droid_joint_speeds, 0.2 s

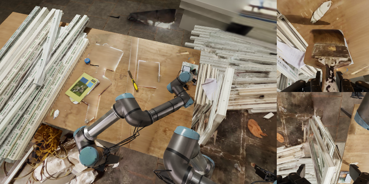R joints -16 -125 103 -59 -63 -108, 197 -595 522, 48 1 -88, -1 100 0, 88. L joints 45 -30 42 -140 -78 -13, 827 -225 255, 57 -28 -77, 47 88 2, 35. Camera 60 33 1358, 41 11 -90, 27 -96 0

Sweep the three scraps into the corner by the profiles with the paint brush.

[0.00, 0.00, 0.00, 0.00, 0.00, 0.00, 0.00, 0.00, 0.00, -0.01, 0.01, 0.00, 0.01, 1.00]
